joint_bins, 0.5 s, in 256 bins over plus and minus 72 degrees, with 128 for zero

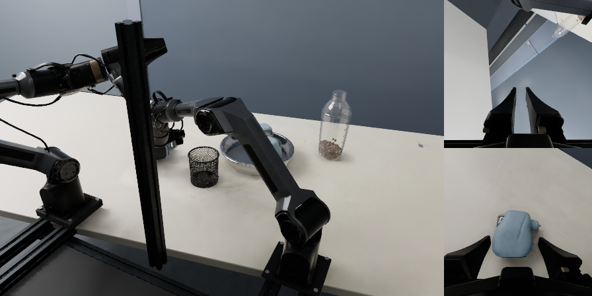R joints 69 141 -113 -28 43 42, 327 212 39, 47 37 -80, 64 -77 2, 99. L joints -14 43 -27 60 -42 72, 178 90 415, 53 -82 22, 66 24 -72, 19. Camera -594 -331 649, 82 28 -50, 33 -94 0

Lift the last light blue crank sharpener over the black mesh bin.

128 128 128 128 128 128 255 128 128 128 128 128 128 49
